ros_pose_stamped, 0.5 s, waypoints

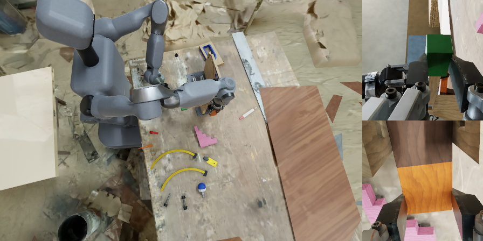R 606 -220 141, 1 -9 -100, 99 16 0, 41. L 428 -178 171, 64 -77 -1, 0 0 -100, 20. Camera 379 -507 1088, 3 26 -96, 100 -8 1
right_pose: {position: {x: 0.6063, y: -0.2198, z: 0.1407}, orientation: {x: 0.648, y: 0.760, z: -0.032, w: 0.033}}
right_gripper: {position: 0.0414}
left_pose: {position: {x: 0.4280, y: -0.1783, z: 0.1705}, orientation: {x: -0.239, y: 0.667, z: -0.664, w: 0.238}}
left_gripper: {position: 0.0198}

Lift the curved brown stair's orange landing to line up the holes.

right_pose: {position: {x: 0.6056, y: -0.2051, z: 0.1724}, orientation: {x: 0.644, y: 0.758, z: -0.069, w: 0.078}}
right_gripper: {position: 0.0000}
left_pose: {position: {x: 0.4281, y: -0.1774, z: 0.1704}, orientation: {x: -0.239, y: 0.668, z: -0.663, w: 0.238}}
left_gripper: {position: 0.0000}
